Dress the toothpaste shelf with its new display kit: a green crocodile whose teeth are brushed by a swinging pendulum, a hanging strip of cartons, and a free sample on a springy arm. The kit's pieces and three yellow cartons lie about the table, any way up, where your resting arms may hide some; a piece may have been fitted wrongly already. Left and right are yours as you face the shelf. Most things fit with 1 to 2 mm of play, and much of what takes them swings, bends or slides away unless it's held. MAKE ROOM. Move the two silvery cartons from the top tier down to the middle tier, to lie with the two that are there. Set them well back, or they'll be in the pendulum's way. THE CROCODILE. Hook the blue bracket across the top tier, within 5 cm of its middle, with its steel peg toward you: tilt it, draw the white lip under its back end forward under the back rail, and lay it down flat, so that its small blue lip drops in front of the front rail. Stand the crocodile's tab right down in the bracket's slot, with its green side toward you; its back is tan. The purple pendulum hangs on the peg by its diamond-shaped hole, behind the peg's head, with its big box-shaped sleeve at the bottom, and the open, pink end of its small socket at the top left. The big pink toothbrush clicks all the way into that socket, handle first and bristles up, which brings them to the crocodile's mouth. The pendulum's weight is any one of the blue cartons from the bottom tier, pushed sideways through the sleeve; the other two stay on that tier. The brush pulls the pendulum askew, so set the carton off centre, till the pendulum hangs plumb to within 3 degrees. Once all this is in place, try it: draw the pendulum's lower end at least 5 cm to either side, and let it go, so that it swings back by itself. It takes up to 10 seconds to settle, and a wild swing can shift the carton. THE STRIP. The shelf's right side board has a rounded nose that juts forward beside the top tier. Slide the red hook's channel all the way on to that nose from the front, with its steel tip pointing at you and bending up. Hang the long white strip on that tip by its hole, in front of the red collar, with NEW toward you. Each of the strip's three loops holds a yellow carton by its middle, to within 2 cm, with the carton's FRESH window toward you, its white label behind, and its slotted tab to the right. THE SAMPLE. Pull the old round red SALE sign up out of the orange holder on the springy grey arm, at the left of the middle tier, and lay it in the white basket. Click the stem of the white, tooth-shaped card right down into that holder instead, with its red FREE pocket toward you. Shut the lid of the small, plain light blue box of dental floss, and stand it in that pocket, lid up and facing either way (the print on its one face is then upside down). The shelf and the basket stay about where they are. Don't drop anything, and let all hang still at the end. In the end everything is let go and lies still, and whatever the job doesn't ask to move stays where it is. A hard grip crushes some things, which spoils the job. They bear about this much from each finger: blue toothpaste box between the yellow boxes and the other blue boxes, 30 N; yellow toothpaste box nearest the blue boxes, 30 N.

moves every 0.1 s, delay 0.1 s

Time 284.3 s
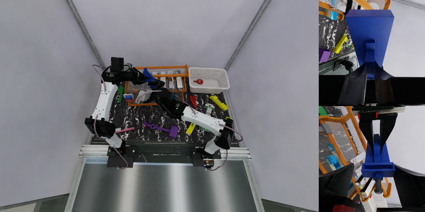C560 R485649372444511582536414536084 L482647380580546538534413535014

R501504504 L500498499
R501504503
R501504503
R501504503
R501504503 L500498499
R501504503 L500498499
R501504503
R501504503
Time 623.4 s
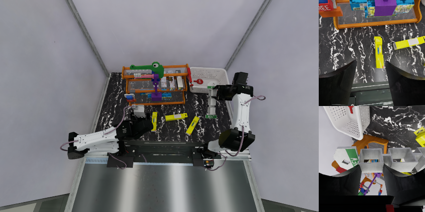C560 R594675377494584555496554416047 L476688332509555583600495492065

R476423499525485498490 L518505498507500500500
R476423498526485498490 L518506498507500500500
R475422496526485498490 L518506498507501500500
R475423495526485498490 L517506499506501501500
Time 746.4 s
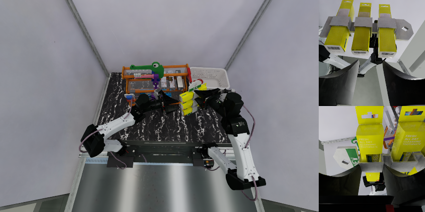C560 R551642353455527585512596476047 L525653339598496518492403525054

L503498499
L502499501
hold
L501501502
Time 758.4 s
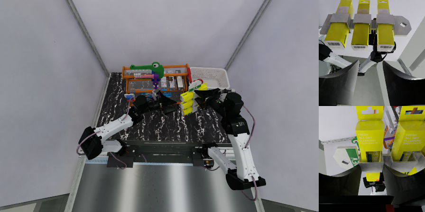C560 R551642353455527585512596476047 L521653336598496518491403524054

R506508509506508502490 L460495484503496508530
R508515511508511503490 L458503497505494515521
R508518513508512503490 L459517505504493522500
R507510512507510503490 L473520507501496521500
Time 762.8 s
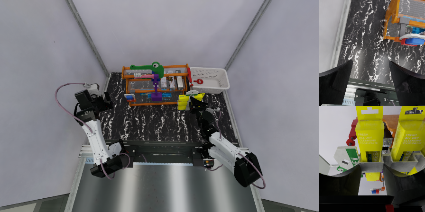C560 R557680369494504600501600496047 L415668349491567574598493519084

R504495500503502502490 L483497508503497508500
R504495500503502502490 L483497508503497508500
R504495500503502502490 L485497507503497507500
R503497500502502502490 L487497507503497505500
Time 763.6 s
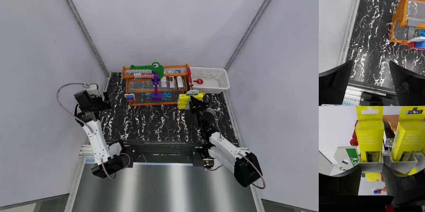C560 R557678369494501600500600499047 L411668350484564575598500520084

R502503501 L494496505502498502500
R502503501 L494496505502498502500
R502503501 L494496505
R502504501 L494496505
R502504501 L495497505
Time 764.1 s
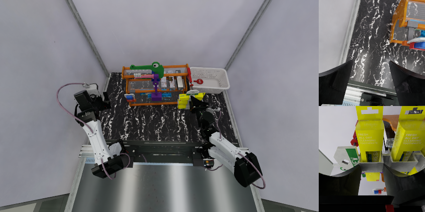C560 R557678369494501600499600499047 L410668350484563576598501521084

R502504501 L496498504
R502504501 L496498504
R502504501 L496499504
R502504500 L497499504
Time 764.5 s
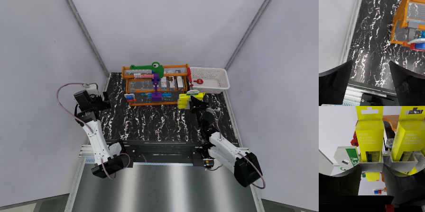C560 R558678369495501600499600499047 L410668350483563576598501521084

R501503500 L497499504
R501502500 L497499504
L497499504
L497499504
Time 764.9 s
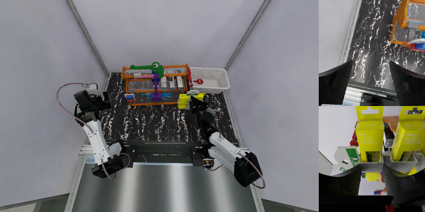C560 R558678369495501600499600499047 L410667350483563576598501521084

L498499503
L498500503
L498500503
L498500503
L498500503
L498500503
L498500503
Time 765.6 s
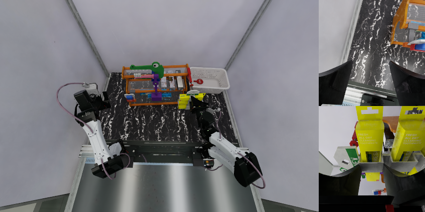C560 R558679369496501600499600499047 L410667350483562576598501521084

L499500502
hold
hold
hold
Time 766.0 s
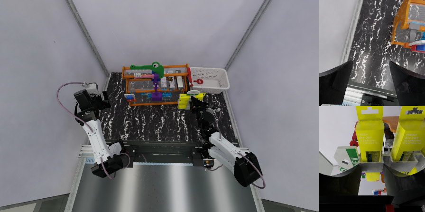C560 R558679369496501600499600499047 L409667351482562576598502522084

hold
R500499503500499500490
R500498506
R500497509
R500495510
R498490510503498501490
R497486509505498502490
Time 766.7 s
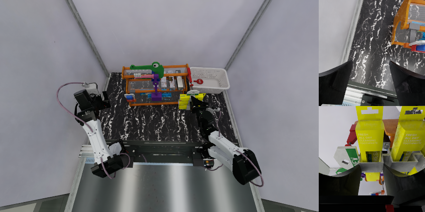C560 R560682372497505600500600495047 L409667351482562576598502522084

R496483509505498502490
R496481509505498502490
R497481509505498502490
R497480511505498502490
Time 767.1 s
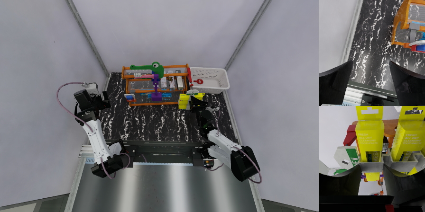C560 R559684373497505600500600495047 L409667351482562576598502522084

R498482510504499501490
R499483508503500501490
R499483507
R499483506
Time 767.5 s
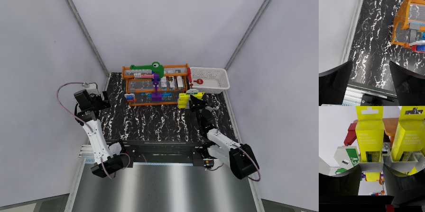C560 R559683374495504600500600496047 L409667351482562576598502522084

R499483506
R499483506
R499483506
R499483506
R500485506
R500490504
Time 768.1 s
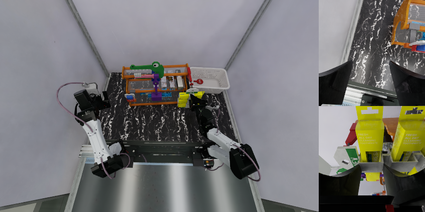C560 R558680375495502600499600498047 L409667351482562576598502522084

R501498502
R500503500
R500504499
R500504499
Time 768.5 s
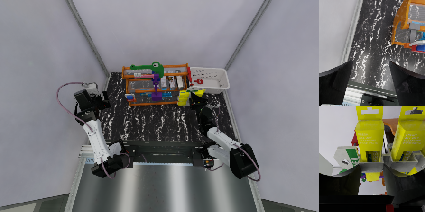C560 R558678376496501600499600499047 L409667351482562576598502522084

R500503499
R500502499
R500502499
R500502499
R500502499
R500502499
R500502499
R500502499
R500502499
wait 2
R500501500
R500500502
R500500504
R499500505
R498498506
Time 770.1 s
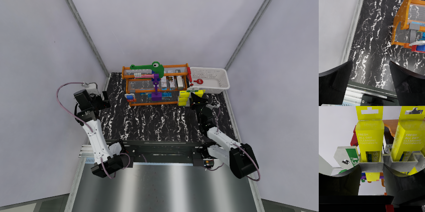C560 R559679377496502600499600498047 L409667351482562576598502522084

R498494505
R498493506
R498493506503498501490
R497494507503498501490
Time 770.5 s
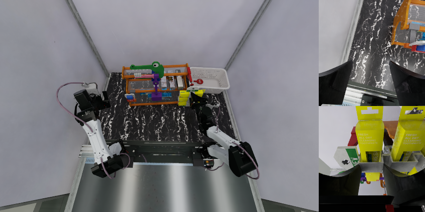C560 R559680378497504600500600496047 L409667351482562576598502522084

R497494507503498501490
R497492507504499501490
R497492507504499501490
R497492505503499501490
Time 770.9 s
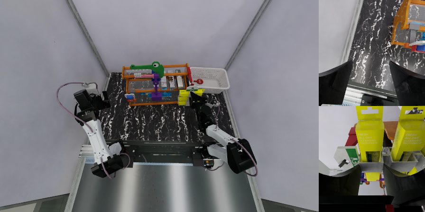C560 R559681380497504600500600496047 L409667351482562576598502522084

R498492503503499501490
R498492501503499501490
R498492501503499500490
R498492501503499501490
R498492501503499501490
R498492501503499501490
R498492501503499501490
R498492501503499501490
R498492501503499501490
R498492501503499501490
R498492501503499501490
R498492501
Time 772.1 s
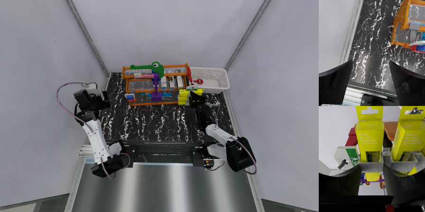C560 R559681381497504600500600496047 L409667351482562576598502522084

R498492501
R498493500
R499495500
R499496500
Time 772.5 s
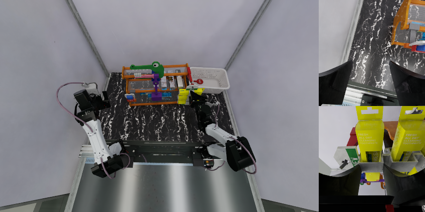C560 R559680381496502600499600498047 L409667351482562576598502522084

R499497500
R499497500
R499497500
R499497500
R499496499
R499496499
R499497499
R499497499
R500505499499499499490
R500514499496499498490
R500521499494499497490
R500529498492500496490
R500534497491500495490
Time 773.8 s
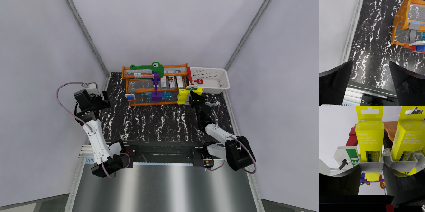C560 R559681382496503600499600497047 L409667351482562576598502522084

R501540497489500495490
R501540496489500495514
R501540495489500495509
R501540494488500494509
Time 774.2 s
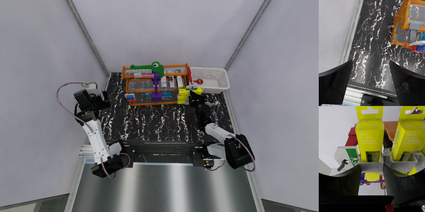C560 R559681383496502600499600498052 L409667351482562576598502522084

R501544494486500494500
R501544494486500494500
R502544494486500494500
R501544494486500494500
R501544494486500494500
R502547481485500493500
R503549468483501493500
R503549469483501493500
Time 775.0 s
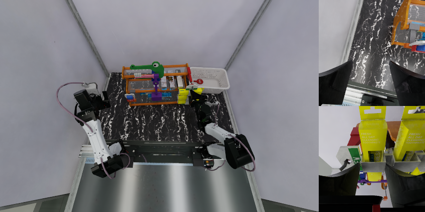C560 R559680382496501600499600499056 L409667351482562576598502522084

R503548466484501493500
R503549470484501493500
R504549469484501493500
R504550476484501492500
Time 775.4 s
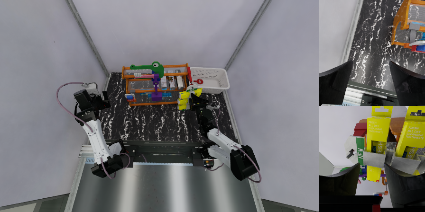C560 R559679373495500600498600500056 L409667351482562576598502522084

R503550481484501492500
R502556484482501491500
R501563484480501490500
R502565484479501489500
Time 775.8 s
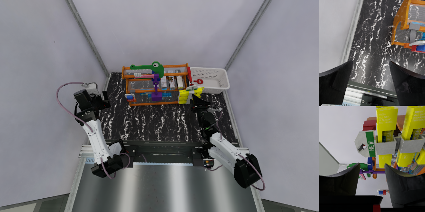C560 R559673368495495600495600505056 L409667351482562576598502522084

R503568486479501489500
R502570488479501488500
R501572491478501488500
R500572494478500488500
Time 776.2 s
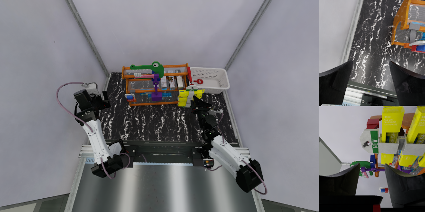C560 R559671364495493600494600506056 L409667351482562576598502522084

R501570494479500488500
R501569493479500488500
R501568494480501488500
R500568495479500488500
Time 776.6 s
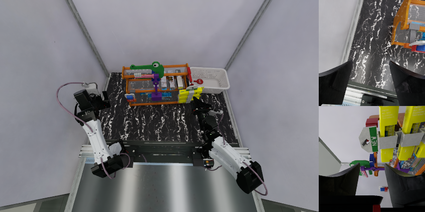C560 R559672363495494600494600506056 L409667351482562576598502522084

R500570497479501488500
R500570498479501488500
R500569498479501488500
R500569498480500488500
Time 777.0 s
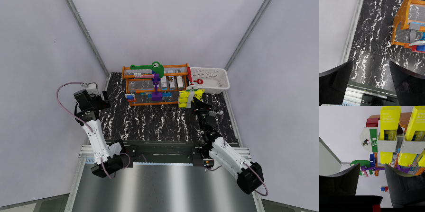C560 R559672363495494600493600505056 L409667351482562576598502522084

R500567497480500488500
R500568498480500488500
R500568498480500488500
R500568498480500488500
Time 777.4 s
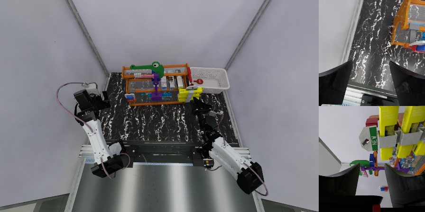C560 R559672363495495600493600505056 L409667351482562576598502522084

R501567498480501488500
R501568498480501488500
R501568498480501488500
R500568498480500488500
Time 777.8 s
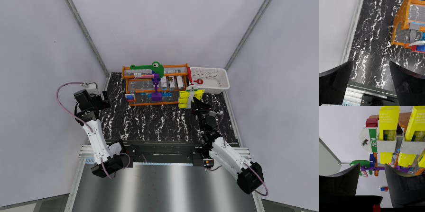C560 R559672363495495600493600505056 L409667351482562576598502522084

R500568498480500488500
R500568498480500488500
R500568498480500488500
R501567498480501488500
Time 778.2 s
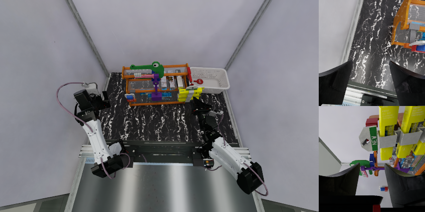C560 R559672363495495600493600505056 L409667351482562576598502522084

R501567498480501488500
R501567498480501488500
R500567498480500488500
R500567498480500488500
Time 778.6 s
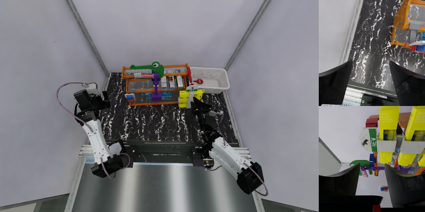C560 R559673363495495600494600505056 L409667351482562576598502522084

R500563497481500488500
R500555497483500490500
R500553497484500490500
R500553497484500490500
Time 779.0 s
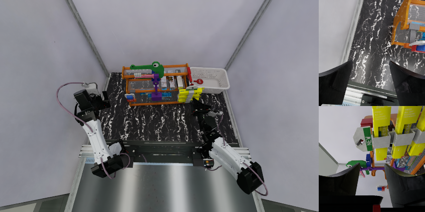C560 R559676363495498600495600502056 L409667351482562576598502522084

R500553497484500490500
R500553497484500490500
R500554498484500490500
R500554498484500490500
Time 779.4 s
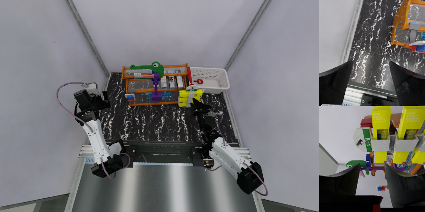C560 R559676363495499600495600501056 L409667351482562576598502522084

R501548498485500490500
R501538498488500492500
R501536498488500492500
R500537498488500492500
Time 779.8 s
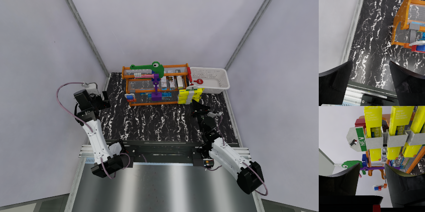C560 R559680363495502600497600498056 L409667351482562576598502522084

R501536498488500492500
R501536498489500492500
R501536498489500492500
R500536498489500492500
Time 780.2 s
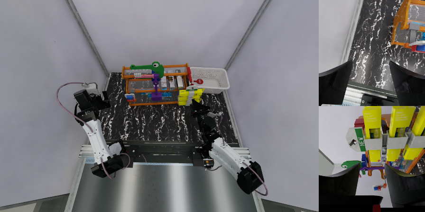C560 R559680363495502600497600498056 L409667351482562576598502522084

R500535498489500492500
R501535498489500493500
R501535498489500493500
R501535498489500493500
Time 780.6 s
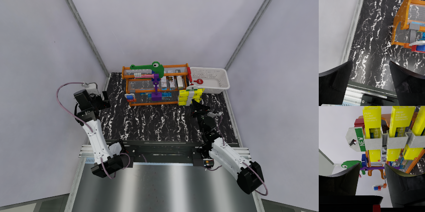C560 R559680363494502600497600498056 L409667351482562576598502522084

R501535498489500492500
R501535498489500492500
R501535498489500492500
R501536498489500492500
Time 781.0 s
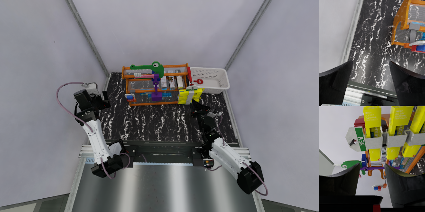C560 R559680363494502600497600498056 L409667351482562576598502522084

R501535498489500492500
R501533498489500493500
R501529499490500493500
R500528499491500494500
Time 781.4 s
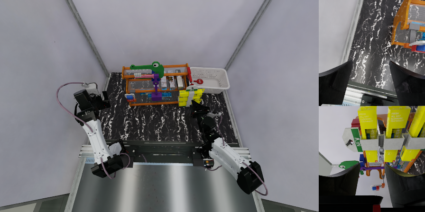C560 R559682362494504600499600495056 L409667351482562576598502522084

R500527499491500494500
R501525498492500494500
R501524498492500494500
R501525498492500494500
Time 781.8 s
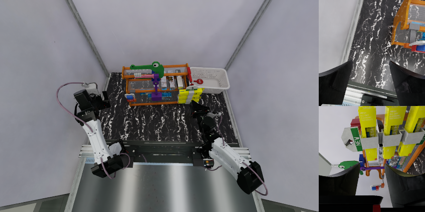C560 R559683362494505600499600495056 L409667351482562576598502522084

R501526499492500494500
R501526499492500494500
R500525498492500494500
R501524498492500494500
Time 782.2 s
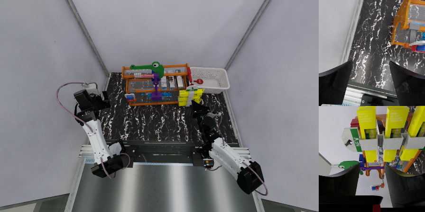C560 R559683362495505600499600495056 L409667351482562576598502522084

R501525498492500494500
R501525498492500494500
R501526499492500494500
R501526499492500494500
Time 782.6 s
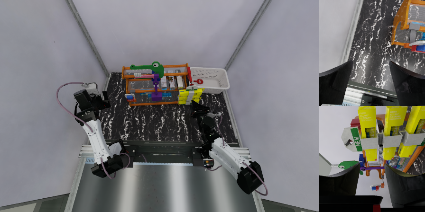C560 R559683362494505600499600495056 L409667351482562576598502522084

R501526499491500494500
R501525498492500494500
R501524498492500494500
R501525499492500494500
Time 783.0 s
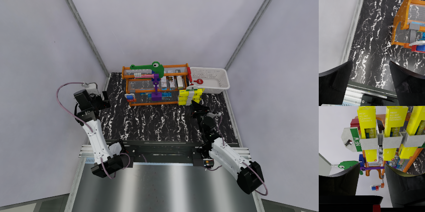C560 R559683362494505600499600495056 L409667351482562576598502522084

R501526499492500494500
R501526499492500494500
R501524498492500494500
R501524498492500494500
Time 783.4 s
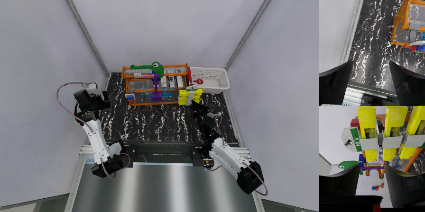C560 R559683362494505600499600495056 L409667351482562576598502522084

R501524498492500494500
R500526499492500494500
R500526499492500494500
R501524499492500495500
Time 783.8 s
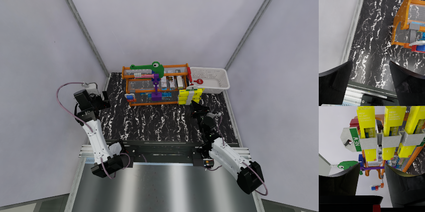C560 R559683362495506600499600494056 L409667351482562576598502522084

R501520498493500495500
R501519498494500495500
R500519499494500495500
R500519499494500495500
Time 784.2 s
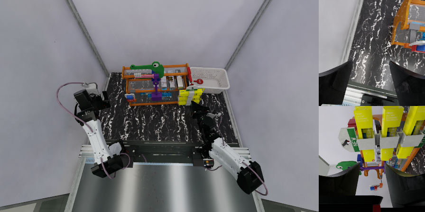C560 R559684362495507600500600493056 L409667351482562576598502522084

R500518499494500495500
R501517498495500496500
R501517498494500496500
R501517499494500496500
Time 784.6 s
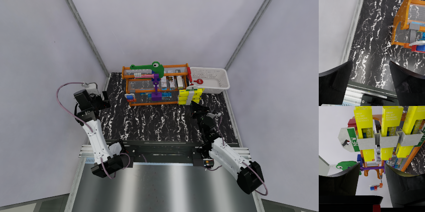C560 R559684362495507600500600493056 L409667351482562576598502522084

R500518499494500495500
R500518499494500495500
R500517499494500496500
R501516499495500496500
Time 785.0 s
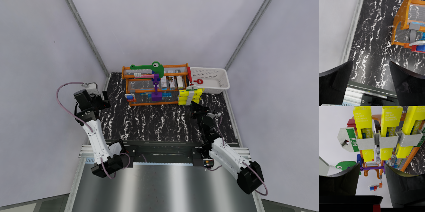C560 R559685362495507600500600493056 L409667351482562576598502522084

R501517499495500496500
R501516499495500496500
R500516499495500496500
R500516499495500496500
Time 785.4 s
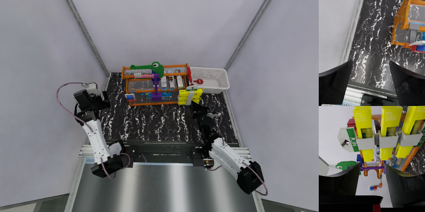C560 R559685362495507600500600493056 L409667351482562576598502522084

R501516499495500496500
R501515498495500496500
R501515498495500496500
R501516499495500496500
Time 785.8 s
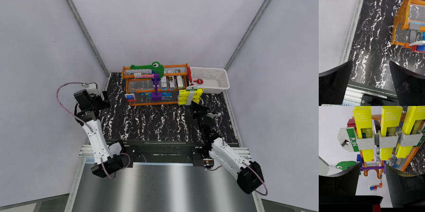C560 R559685362495507600500600493056 L409667351482562576598502522084

R500518499494500496500
R500518499494500496500
R500517499495500496500
